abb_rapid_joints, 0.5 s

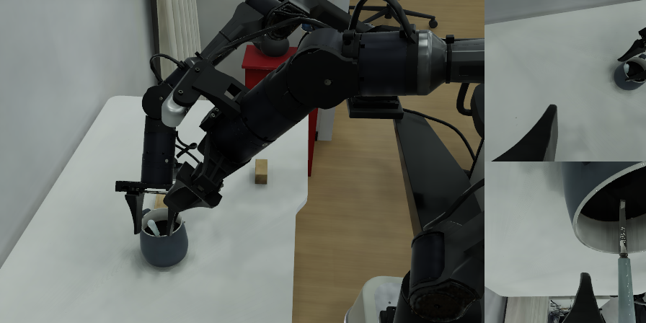R joints 31 149 -109 49 43 88, 410 85 116, 1 61 -79, -100 1 0, 52. L joints -10 61 -48 0 39 0, 297 242 377, 64 -16 -75, -22 -98 2, 99. Camera 193 707 755, 7 -79 -61, -100 -9 0
T_ROB_R: MoveAbsJ [30.6,149.1,-108.7,49.3,43.1,87.8], vmax, fine, tool0;
T_ROB_R: g_MoveTo 52.4;
T_ROB_L: MoveAbsJ [-10.1,60.7,-47.9,0.0,38.6,-0.1], vmax, fine, tool0;
T_ROB_L: g_MoveTo 98.9;

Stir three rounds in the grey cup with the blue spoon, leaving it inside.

T_ROB_R: MoveAbsJ [25.7,134.4,-98.6,46.4,49.0,88.4], vmax, fine, tool0;
T_ROB_R: g_MoveTo 99.8;
T_ROB_L: g_MoveTo 99.8;
